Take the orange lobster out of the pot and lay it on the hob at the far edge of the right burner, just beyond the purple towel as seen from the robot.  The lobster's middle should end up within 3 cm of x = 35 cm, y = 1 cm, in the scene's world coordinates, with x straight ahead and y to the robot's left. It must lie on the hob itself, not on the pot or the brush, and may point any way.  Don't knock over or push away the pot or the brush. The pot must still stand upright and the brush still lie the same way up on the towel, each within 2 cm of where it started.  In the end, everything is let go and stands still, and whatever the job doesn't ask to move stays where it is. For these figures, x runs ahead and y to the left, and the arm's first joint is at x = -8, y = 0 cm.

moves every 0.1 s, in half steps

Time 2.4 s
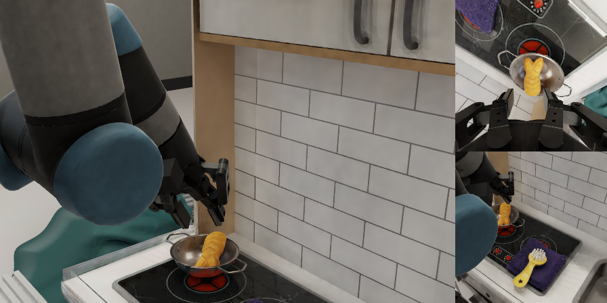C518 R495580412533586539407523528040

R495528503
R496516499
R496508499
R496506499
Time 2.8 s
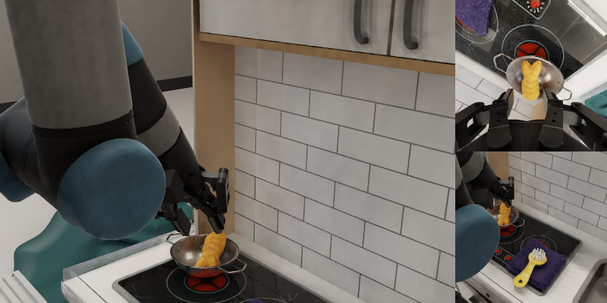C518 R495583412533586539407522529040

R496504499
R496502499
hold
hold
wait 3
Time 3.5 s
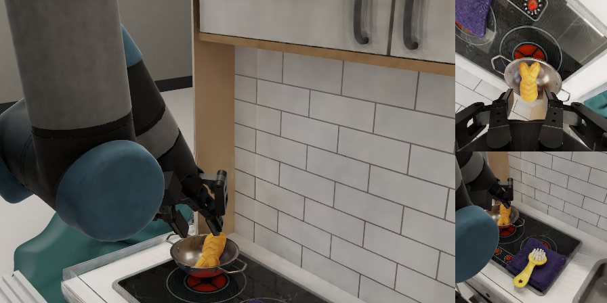C518 R495583412532587539407522529040

hold
R506516509501502498500
R512534518503502497500
R518546523
R522552526
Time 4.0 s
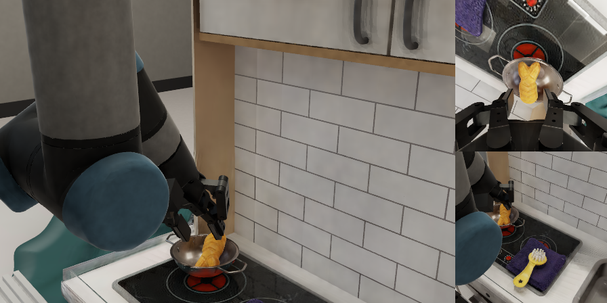C518 R496586413533586539407522530040

R520548524
R519542520
R516534515
R513528511
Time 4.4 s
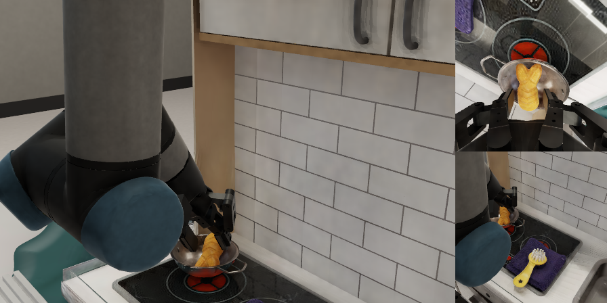C518 R498591416533586540407522530040

R510520508
R508514506
R505510503500500498495
R503506503500500498495
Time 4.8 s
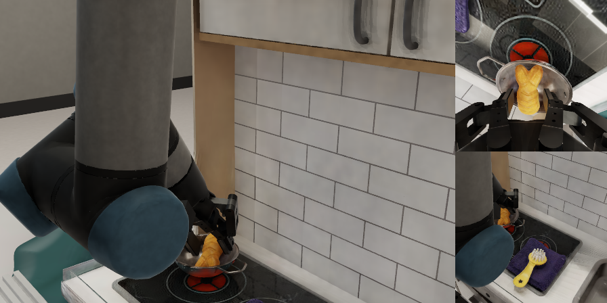C518 R498593417533586540407522530040

R502504501500500498460
R502502501500500498460
R502502500500500498463
R502500500500500500465
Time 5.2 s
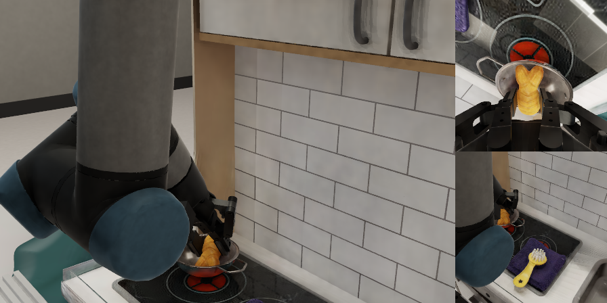C518 R498593417534585540407523530029

R502500500500500500472
R500500500500500500471
R500500498500500500471
R499482496
R500466492
R511438477496492499490
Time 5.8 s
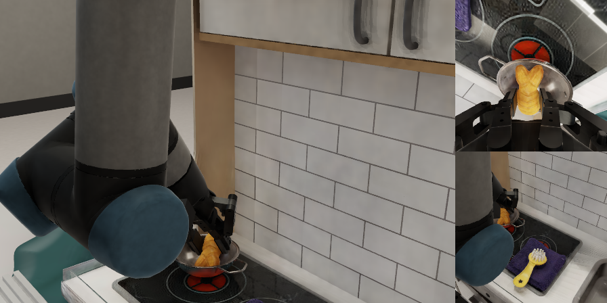C518 R499592417534585540407523530029

R523414466491482496490
R540412452482464492490
R554418442475450489490
R565438437469436489490
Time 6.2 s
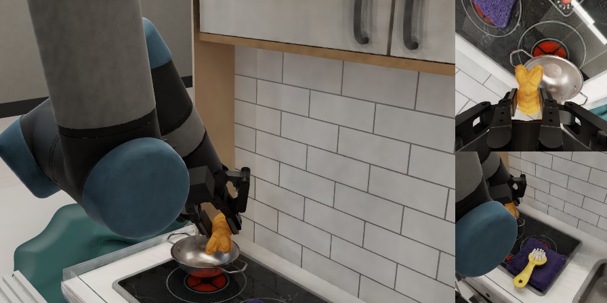C518 R502583413532587538405526520029

R571456436466430487490
R578476437466424487490
R580492438466422487490
R584512437469420489490
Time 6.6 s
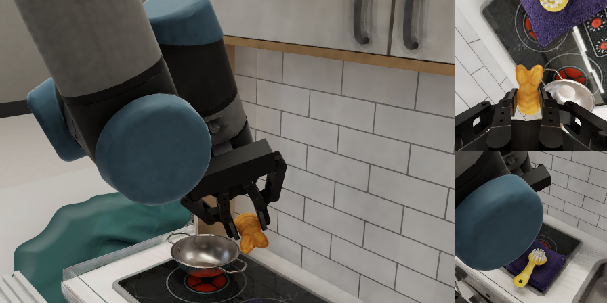C518 R512579404525591533407532483029

R586528439469420489490
R581548444475432491490
R576566449482446494490
R558570460489464496490
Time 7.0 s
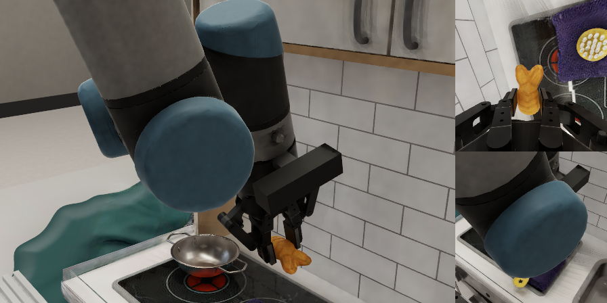C518 R521584397519594529417531453029

R545570471493478497490
R528560481498488499490
R518550490498494499490
R511538493
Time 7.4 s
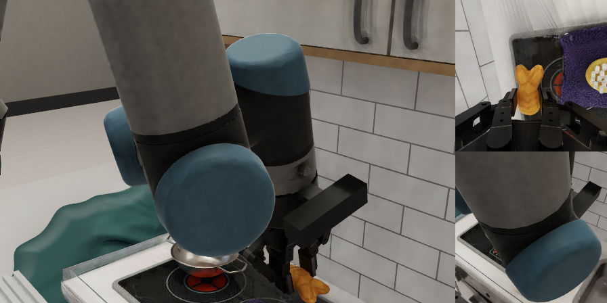C518 R525592395517594528421530447029

R507530496
R506520499
R504512499
R504506499
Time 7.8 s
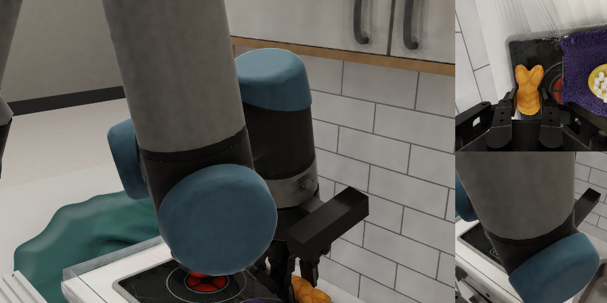C518 R526595394517594528421530447029

R504502499
hold
hold
hold
R502498500500500500514
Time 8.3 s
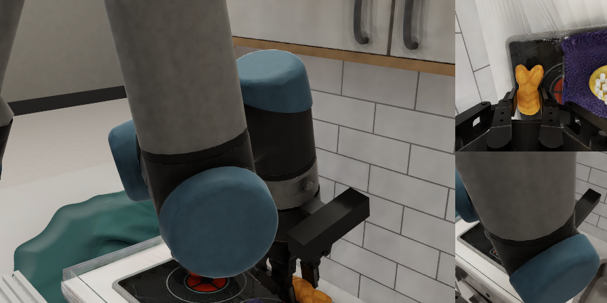C518 R526595394517594528421531447029

R502498500500500500511
R500490500500500500511
R500484500500500500511
R498460499500500500511
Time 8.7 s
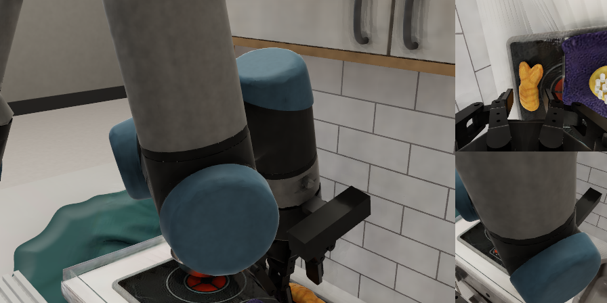C518 R526594394517594528421530447040

R497440497
R493410489
R488388482
R484386477502500500520
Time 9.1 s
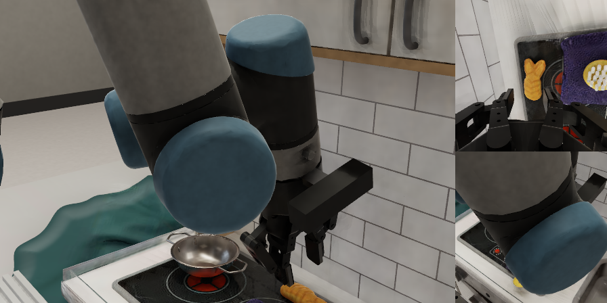C518 R526585393517594528421530446040

R482392475502500500520
R485420481502500500520
R489448488500500500520
R492470494500500500513
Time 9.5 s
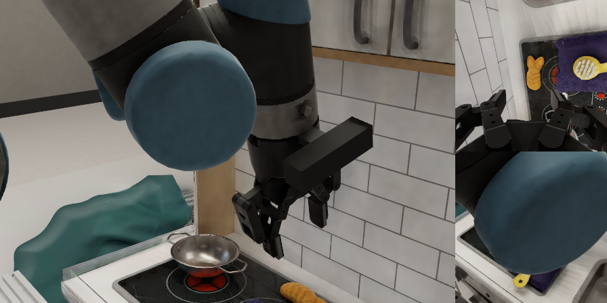C518 R524575390518594528421531447060

R495484497
R498492499
R500496500
hold
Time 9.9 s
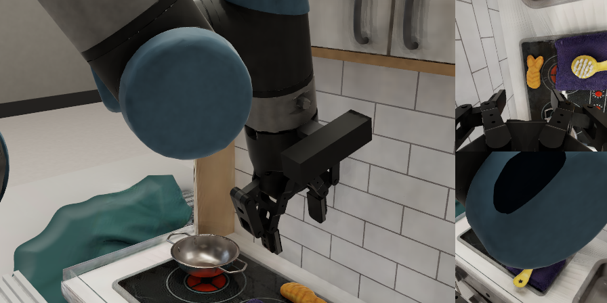C518 R524573390517594528421531447060

hold
hold
hold
hold
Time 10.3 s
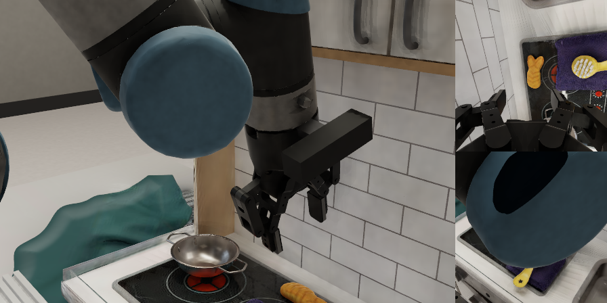C518 R524573390518594528421531447060

hold
hold
hold
hold
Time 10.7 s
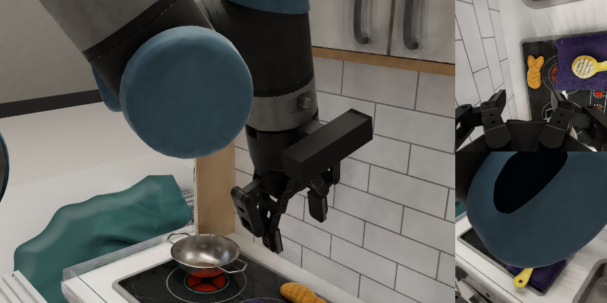C518 R524573390518594528421531447060

hold
hold
hold
hold
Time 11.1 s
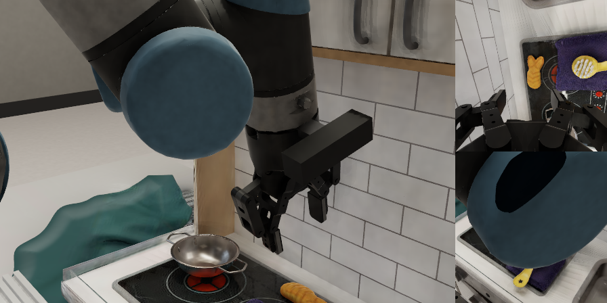C518 R524573390518594528421531447060

done
